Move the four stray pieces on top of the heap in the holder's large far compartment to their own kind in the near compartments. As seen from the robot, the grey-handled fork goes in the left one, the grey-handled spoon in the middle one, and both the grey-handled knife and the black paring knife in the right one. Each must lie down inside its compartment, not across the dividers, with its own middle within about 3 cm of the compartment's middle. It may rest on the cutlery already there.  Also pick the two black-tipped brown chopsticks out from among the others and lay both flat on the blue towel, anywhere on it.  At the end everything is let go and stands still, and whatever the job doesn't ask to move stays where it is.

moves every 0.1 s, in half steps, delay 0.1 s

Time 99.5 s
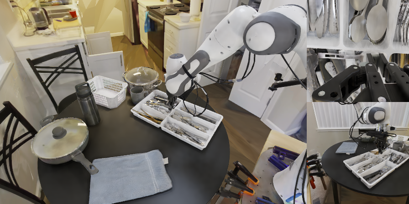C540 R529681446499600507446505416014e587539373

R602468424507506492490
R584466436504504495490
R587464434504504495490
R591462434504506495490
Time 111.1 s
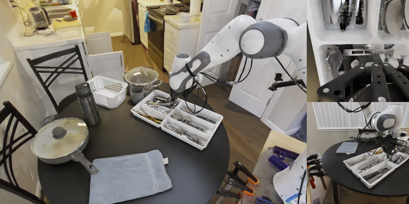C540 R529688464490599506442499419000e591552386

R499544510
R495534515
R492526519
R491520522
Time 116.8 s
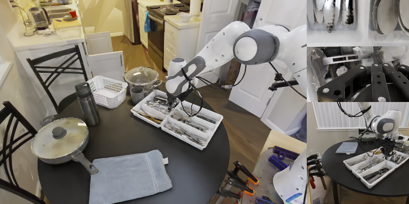C540 R525693461492600503442498419000e588557386

R529514500500502492500
R529514500500502492500
R529514500500502492500
R529514500500502492500
R529514500500502492500
R528512498500502492500
R528510498500502492500
R528508496500502492500
R527506494500502492500
R527504494500502492500
R528500492500502492500
R528490492500502492500
R528478492500502492500
R526446491500502492500
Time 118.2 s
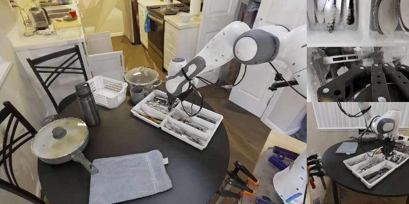C540 R525693462492600503442498419000e588556386

R524416489498502491500
R500412471498512491500
R478420449498522491500
R463438435497528491500
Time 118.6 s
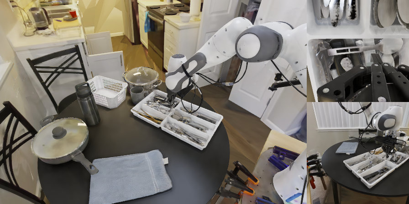C540 R523685462492600504440498420000e588554384

R450460422497532491517
R447474421497534491517
R447480426498538491514
R467480444498532491505
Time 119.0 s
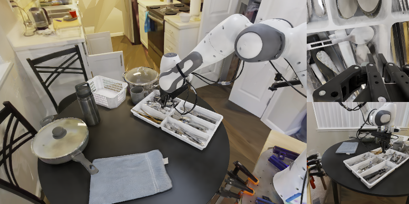C540 R510683451493600504429498430017e583551379

R468482448498532493500
R468482455498532493500
R467484459498532493500
R466484460500530494500
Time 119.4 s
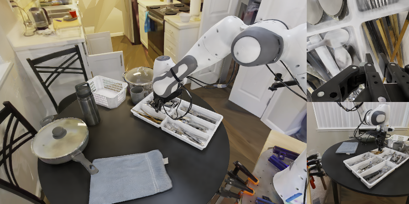C540 R504683446494600504422498438017e579551376

R479486473500522494500
R485494479500516494500
R490502484498512493500
R491506487498510493500
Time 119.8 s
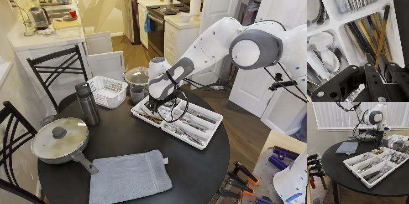C540 R500683442494600505418498442017e576552374

R491506487498510493500
R491506487500510494500
R492504485500508494500
R491502487500508494500
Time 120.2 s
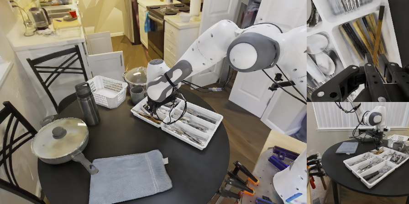C540 R498685440495600504418498443017e575554374

R491502487500508494500
R496498493500508494500
R499496496500508494500
R503492497500508494500
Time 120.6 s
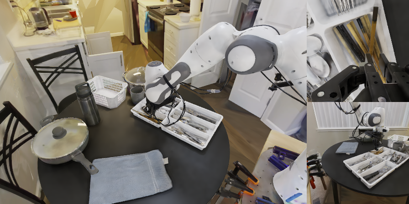C540 R496687439495600504418498443017e574555373

R505490497500508494500
R505490497500508494500
R506490495500508494500
R504490495499506496500
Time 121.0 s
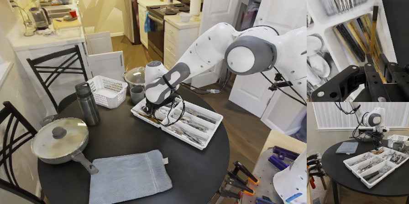C540 R496687440496600504417499444017e573555373

R502492494
R503494497
R504494499
R506496500
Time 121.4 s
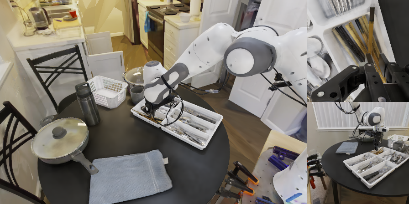C540 R496686439497600504416500446017e573555372

R504496499
R503496497
R503496497
R503496497
R503496497
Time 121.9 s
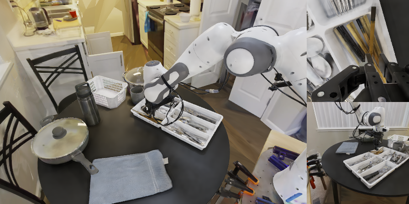C540 R496686439497600504416500446017e573555372

R503498497
R503500497
R503500497
R503500497
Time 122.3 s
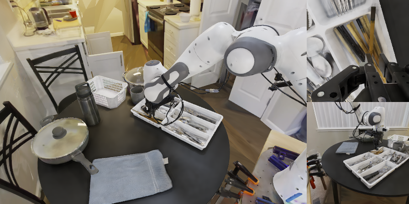C540 R497686439497600504416500446017e573555372

hold
hold
hold
hold
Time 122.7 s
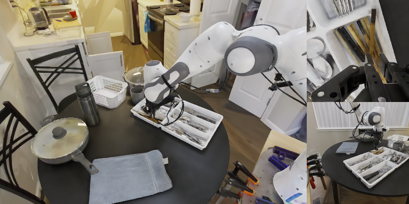C540 R497685439498600504416500446017e573554372

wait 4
R495514503
R494522507502496501500
R495526509
R495532509
R495536509
R493538510
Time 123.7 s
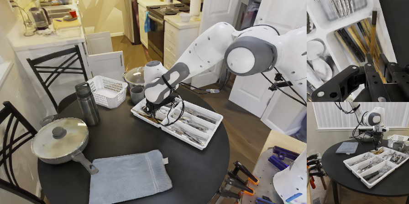C540 R498687438498600503416500446017e573555372

R492534512
R490534512
R490534514
R490534514
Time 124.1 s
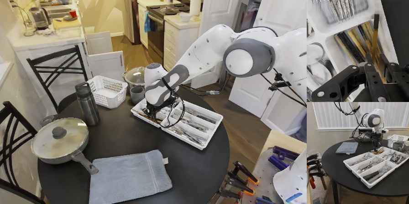C540 R498690438498600503416500446017e572556372

R490528514
R487524515
R487520515
R487516517
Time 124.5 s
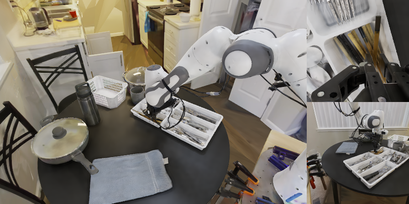C540 R499691437498600503416500446017e572557373

R487516517
R487516517
R487516515502498501483
R490514512502498501483
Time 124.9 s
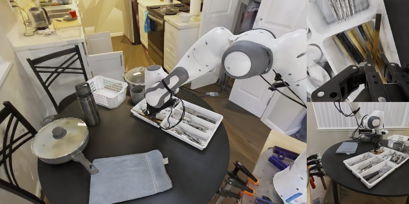C540 R498692438497600504416500445014e572558373

R493508508502498501486
R496504505502498501495
R499504504500498500495
R499504504500498500495
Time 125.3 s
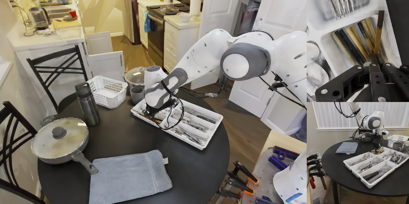C540 R497693439497600504417500445005e572558373

R499504504
R499504504
R499504504
R499504502
R499504502
R499504502
R499504502
R499504502
R499504502
R499504502
R499504502
R499504502
R501490498
R502478494
R502444494
R502412494
R495388469502496501495
R493374441502490501495
R491396414504486501495
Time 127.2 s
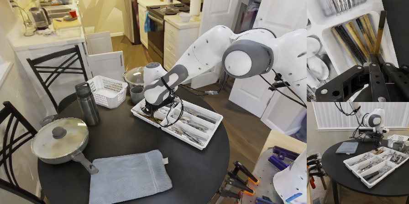C540 R495685439495600504417499444005e573555371

R493424391504482501495
R501456379504480501495
R515476402504486499495
R520484406504486499495
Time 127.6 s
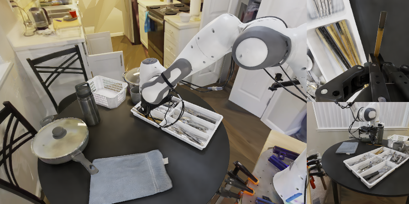C540 R489678425492600505423497436005e573546366

R520482408504486499495
R514478398504484501495
R517476415504488499495
R516474411504486499495
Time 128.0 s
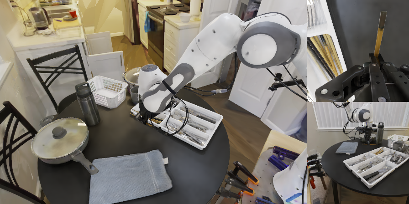C540 R487679414490599506428497430005e573543362

R515474408504486499495
R514474400506484502495
R517476417504490501495
R518476413504490501495
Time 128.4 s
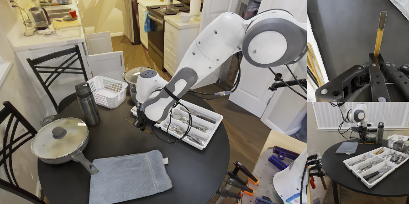C540 R484678402488599506435497424005e572540358

R516476411506488500495
R515476402506486502495
R518476420504492499495
R517476417504492501495
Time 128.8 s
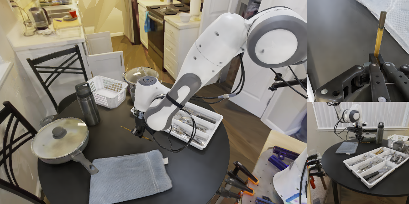C540 R481678389485599506443497418005e572538353

R515476415506492502495
R514476406506490502495
R517478422504494501495
R516476419504494501495
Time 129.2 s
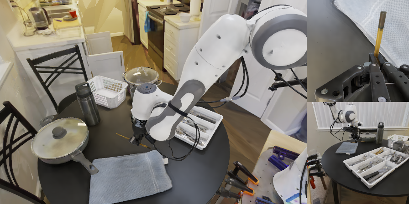C540 R479678378483598507449497414005e571537349

R516476419506492502495
R513476410506490502495
R518478426506494502495
R517480424506494502495
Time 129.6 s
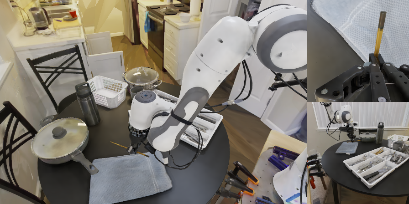C540 R476678365480598506456497410005e569536344

R517480424506492502495
R515482417508490502495
R519482437506494502495
R520500441506494502495
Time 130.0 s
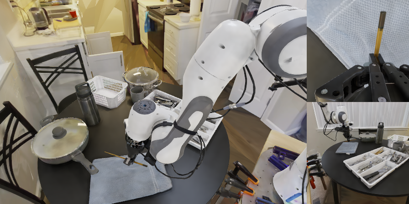C540 R474678354478597506463497407005e568536340

R520520448506494502495
R521520465506498500495
R520540477
R518548489
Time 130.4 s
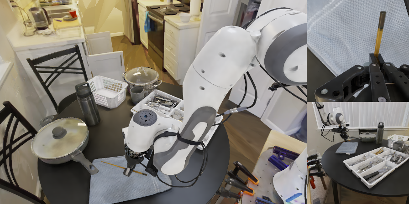C540 R474682347477597506467498405005e566537336

R515552498504506501495
R510538503504506501495
R507532504504506501495
R505524506502506501495
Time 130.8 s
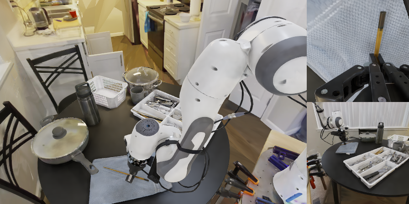C540 R475690346477597506468498405005e563541335

R505520506502506501495
R505518506502506499495
R505516506504506499495
R505510506504506501495
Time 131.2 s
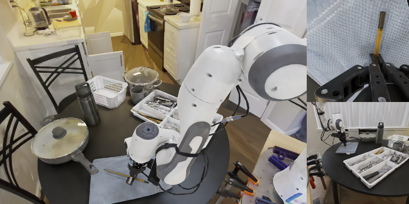C540 R475693346477597506468498405005e561544335

R507508506504506501495
R507510504504506501495
R507510504502506499495
R507506504502506499495
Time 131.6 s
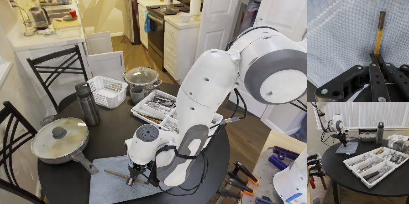C540 R475696346477597506468498405005e560546335

R507500504502506501495
R509498505502506499495
R509498505502506499495
R509498505502506499495
R511498505502506499495
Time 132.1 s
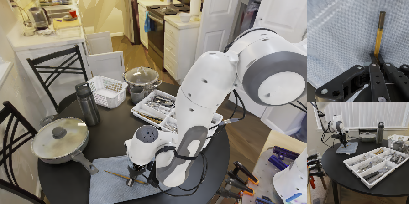C540 R475696346477597506467498405005e559547335

R511498505502506499514
R510498503502504499509
R510498501502502499508
R509498498
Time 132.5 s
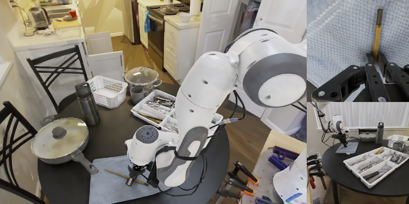C540 R475696346477597508465499406014e559547334

R509496498
R507496498
R506496500
R506496500
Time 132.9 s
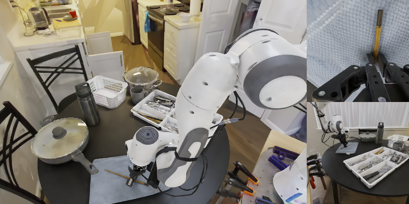C540 R475696346478597508465500406014e559547333

R504496499
R504496499
R502496499
R500496500
R500496500
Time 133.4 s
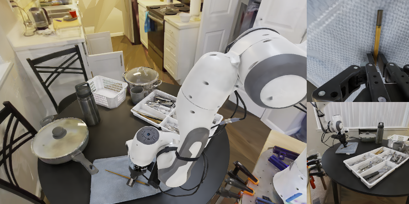C540 R476696346478597508465500406014e559546333

R498496499
R498496501
R496496501
R496498501
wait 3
R498464499
R498426499
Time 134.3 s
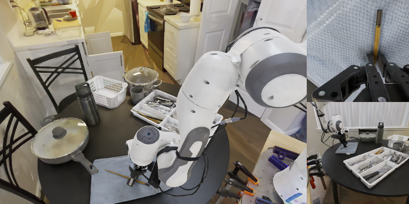C540 R476695346478597508465500406014e561544333

R502404520
R513396539497502495500
R524426566496502493500
R529458584494502492500
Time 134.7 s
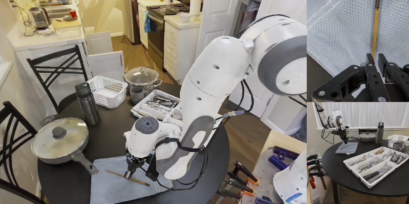C540 R474682351476597509463500407014e565538336

R529488590494502492500
R526504587492502491500
R521510584492502491500
R512508579490502491500
